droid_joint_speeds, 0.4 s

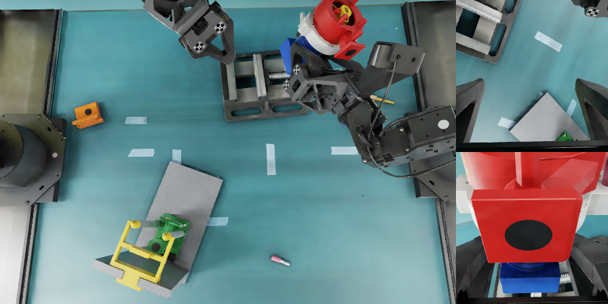R joints 10 -2 42 98 -72 -23, 144 -129 200, 91 29 -28, 13 -88 -46, 48. L joints 21 1 -5 -17 69 -8, 109 24 288, -11 -49 -87, -83 -43 35, 75. Camera -142 2 673, 23 2 -97, -1 -100 -2

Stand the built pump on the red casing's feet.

[0.08, -0.22, 0.18, -0.04, 0.05, 0.54, 0.54, 0.00, 0.00, 0.01, 0.00, 0.00, 0.00, 0.02]
